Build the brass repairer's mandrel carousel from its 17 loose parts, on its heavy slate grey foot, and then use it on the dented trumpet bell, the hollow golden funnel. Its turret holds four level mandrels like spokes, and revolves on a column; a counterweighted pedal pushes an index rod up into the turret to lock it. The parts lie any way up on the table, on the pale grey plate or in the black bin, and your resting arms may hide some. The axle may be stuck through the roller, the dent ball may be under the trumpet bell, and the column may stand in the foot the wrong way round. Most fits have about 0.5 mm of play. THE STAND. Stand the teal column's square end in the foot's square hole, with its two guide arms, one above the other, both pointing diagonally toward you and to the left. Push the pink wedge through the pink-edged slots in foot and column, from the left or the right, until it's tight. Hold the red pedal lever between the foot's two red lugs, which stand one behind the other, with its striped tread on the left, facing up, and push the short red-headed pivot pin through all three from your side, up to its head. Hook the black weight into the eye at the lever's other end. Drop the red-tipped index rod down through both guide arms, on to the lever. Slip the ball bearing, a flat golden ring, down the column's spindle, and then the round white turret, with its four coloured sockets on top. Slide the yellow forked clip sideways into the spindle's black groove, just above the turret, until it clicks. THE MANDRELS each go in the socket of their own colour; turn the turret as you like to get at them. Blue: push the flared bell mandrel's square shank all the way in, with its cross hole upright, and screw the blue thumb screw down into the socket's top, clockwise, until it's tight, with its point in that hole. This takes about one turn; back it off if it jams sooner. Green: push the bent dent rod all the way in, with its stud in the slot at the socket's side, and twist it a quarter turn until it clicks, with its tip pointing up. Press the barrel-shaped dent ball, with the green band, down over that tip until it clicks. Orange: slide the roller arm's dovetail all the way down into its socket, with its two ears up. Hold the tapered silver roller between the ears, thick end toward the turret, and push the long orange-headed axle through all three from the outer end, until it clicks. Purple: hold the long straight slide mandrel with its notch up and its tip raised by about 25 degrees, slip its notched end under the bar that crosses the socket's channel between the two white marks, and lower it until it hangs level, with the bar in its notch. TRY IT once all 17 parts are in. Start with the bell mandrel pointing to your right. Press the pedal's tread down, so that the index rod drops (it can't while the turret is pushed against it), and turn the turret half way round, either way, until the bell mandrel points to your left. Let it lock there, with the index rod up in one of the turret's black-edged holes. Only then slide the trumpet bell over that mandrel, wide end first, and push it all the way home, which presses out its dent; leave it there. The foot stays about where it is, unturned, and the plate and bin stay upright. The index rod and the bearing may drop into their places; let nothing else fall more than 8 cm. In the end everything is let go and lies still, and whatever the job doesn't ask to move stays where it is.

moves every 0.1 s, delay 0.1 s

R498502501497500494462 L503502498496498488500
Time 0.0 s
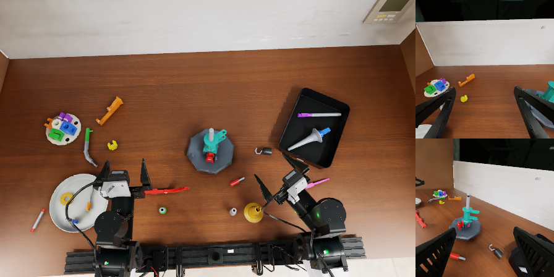C569 R545681300443504582580480557094 L450680299494505600600500506095

R497504502493500488462 L507504495492497477500
R494494503492498482483 L515495494492497468500
R492477504495497480500 L518477495496496463500
R490468507497494477500 L524472497496495459500
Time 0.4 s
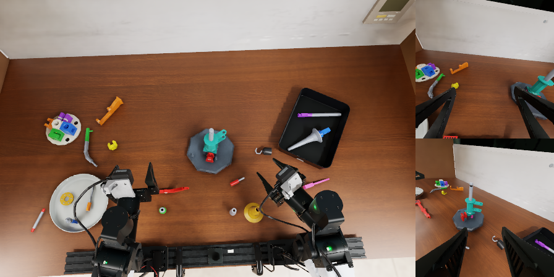C569 R544685299442522578576479562057 L455686297500520598598482504095

R488467510498493475500 L528475499494494456500
R487467514499491474500 L536479500492494456500
R485467516500489473500 L541481501490493456500
R484469519500487473500 L546489501488492459500
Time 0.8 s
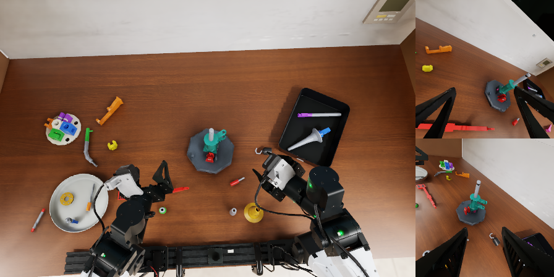C569 R539677301443545569562469572057 L469682296512531594585448506095

R482471521500485473500 L550494502488491461500
R479474522501483473500 L548500501489491466500
R477475523501481473500 L546503500490491470500
R475478523502480473500 L539506498492491475500
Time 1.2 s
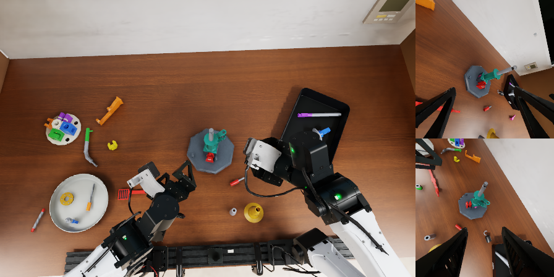C569 R533671306449567554538461584057 L487685295522542588565427519095

R474481523502479474500 L535507498493492479500
R474485522501477475500 L528507499494493483500
R474488522501476476500 L524506499495494485500
R472493522500474477500 L519507499497495489500
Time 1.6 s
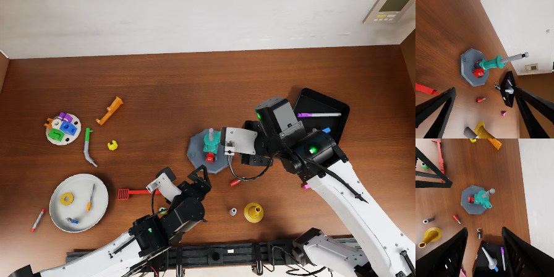C569 R525668312461584538506461592057 L497694293524549584554422531095

R471497520500473478500 L514510499497496493500
R471501519500474480500 L508505500498497496500
R472504518499474482500 L504500501500497497500
R472506518500477485500 L503494502501498497500
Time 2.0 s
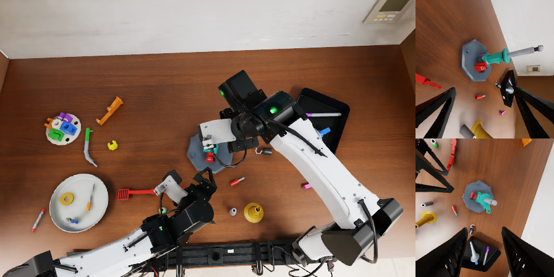C569 R516669317475594523473470592057 L501698293525552582549421536095

R472508520501479489500 L503494502501498498500
R475514518502483492500 L503494502502499498500
R478518518502487495500 L503494502
R487522509500491496500 L503494502
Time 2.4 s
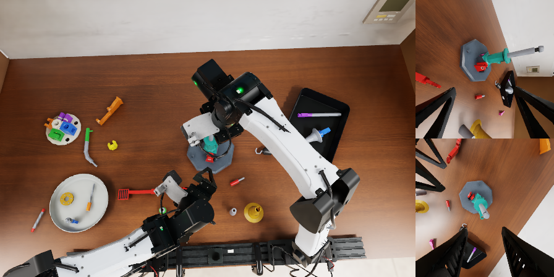C569 R508673323483597517453477585057 L501698293524552582548420536095

R493523503499494497500 L502496501
R497516498499496497500 L502496501
R499512496498497497500 L502496501
R498506498 L502496501
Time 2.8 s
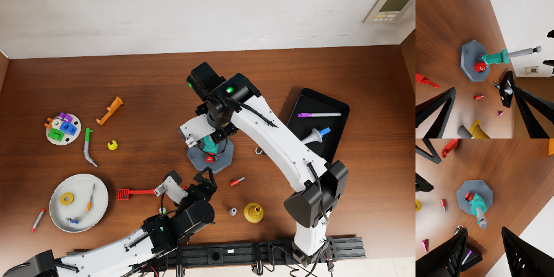C569 R506678325485598516448478583057 L501698293524551583547420536095

R497506498 L502497501
R497506498 L502497501
R497506498 L501498501
R498506498
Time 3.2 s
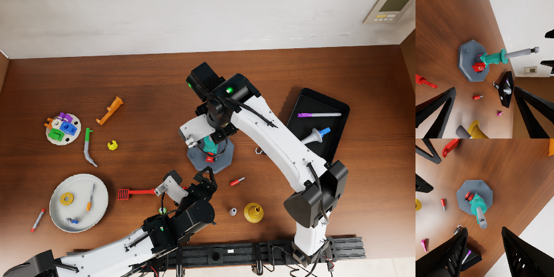C569 R506678325485598516448478582057 L501697293524550583547419535095

R499506499
R499504500
R499502500
hold
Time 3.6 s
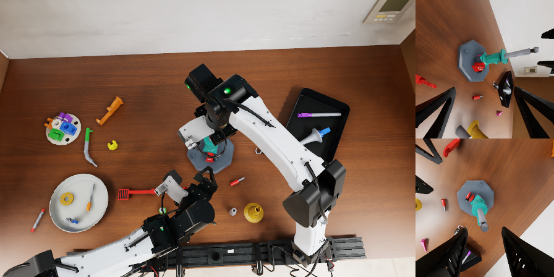C569 R506680324486598515447480582057 L501697293524550583547419535095

hold
hold
hold
R500512500495501496479
R500523500491500493479
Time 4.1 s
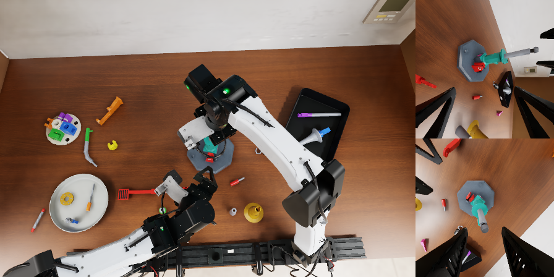C569 R506680324486598514446481582051 L501697293524550583547419535095

R498525502491500493491
R497520502494500495500
R497511503497500498500
R497507502498500498500
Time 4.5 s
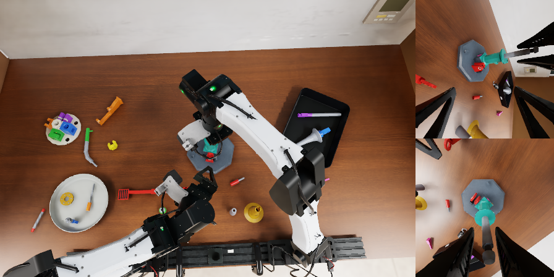C569 R506691324496600504445494583036 L501697293525550583547419535095

R498507502498501498500
R498505502
R498503502
R498502502
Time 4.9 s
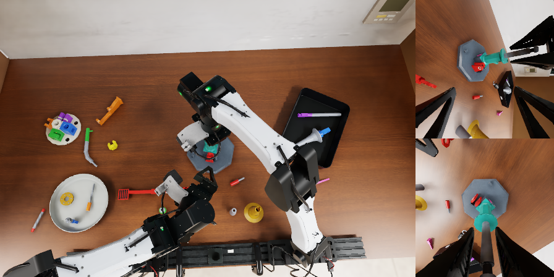C569 R506694324498600501445499583036 L501697293525550583547419535095

R499505501
R500508500
R502508498
R502504498
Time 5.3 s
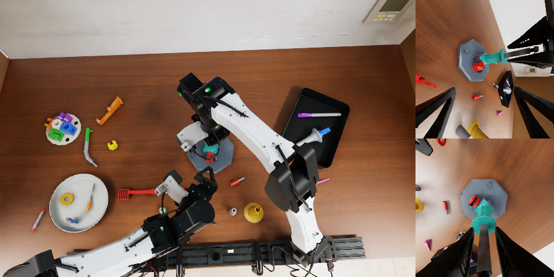C569 R505696324498600501445498583036 L501697293525550583547419535095

hold
hold
hold
hold
hold
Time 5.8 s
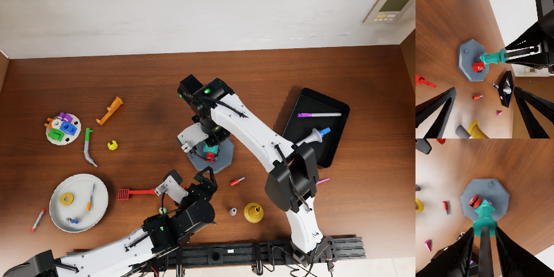C569 R506697324499600501445499583036 L501697293525550583547419535095

R500498500
R500497500
R500497500
R500497500
R500497500
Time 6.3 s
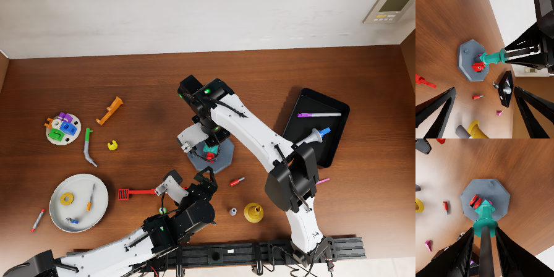C569 R506698324499600501445499584036 L501697293525550583547419535095

R500497500
R500497500
R500497500500500501464
R500498500500499501464
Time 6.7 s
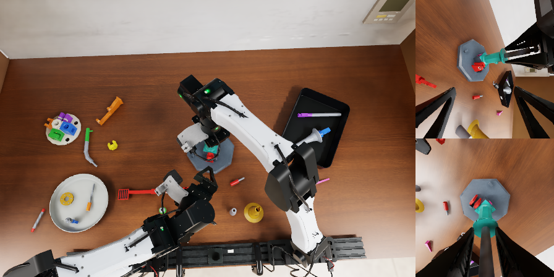C569 R506697324499600501446499584025 L501697293525550583547419535095

R500499500499499500487
R500501500499499500487
R499501501500499500487
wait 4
R499499501
R500497500500500500490
R500494501
R499492501
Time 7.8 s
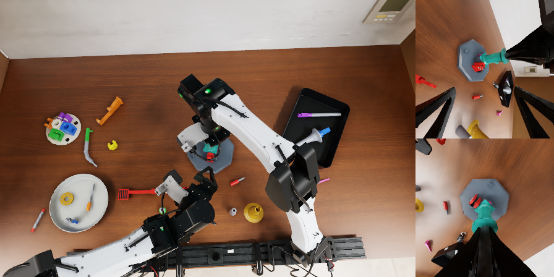C569 R506697324498600501445498584014 L501697293525550583547419535095

R499489501
R499489501
R499488501
R499488501
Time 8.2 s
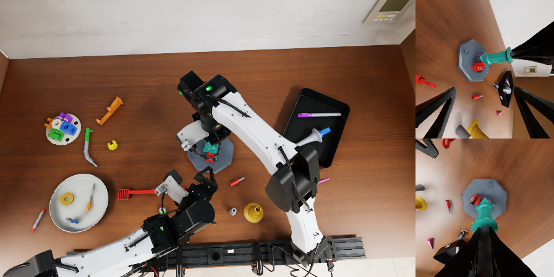C569 R506693324498600502445497584014 L501697293525550583547419535095

R499488501
R499488502
R498493503
R498498503
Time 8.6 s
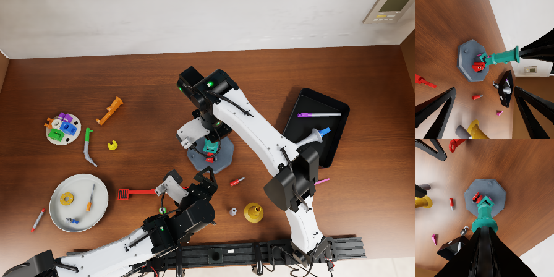C569 R506688324498600501445498584014 L501697293525550583547419535095

R498501502
R499502501
R499501501
hold
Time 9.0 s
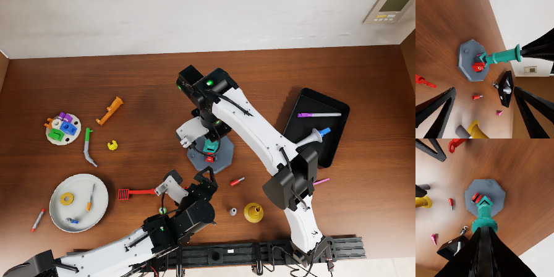C569 R506688324498600501445498584014 L501697293525550583547419535095

hold
hold
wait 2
R500500500500519500490
R500500499500537500490
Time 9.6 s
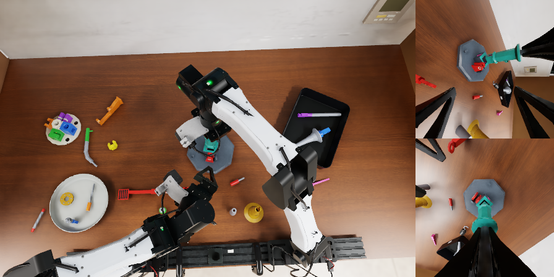C569 R506688324498600501446498584014 L501697293525550583547419535095

R500500499500551500490
R500501500500558500490
R499501500500562500490
R499501500500564500490
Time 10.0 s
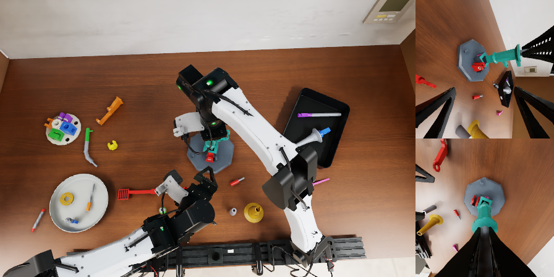C569 R506688324499600502487498599014 L501697293525550583547419535095

R499501500500565500490
R499500500500566500490
R499500501500566500490
R500500501500566500490
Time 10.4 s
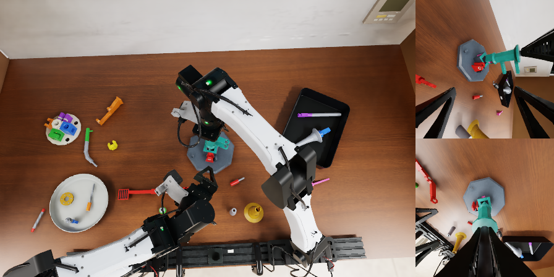C569 R507688323501600502547498588014 L501697293525550583547419535095

R500501502500567501490
R500501502500567501490
R501501502500567501490
R502501501500567501490
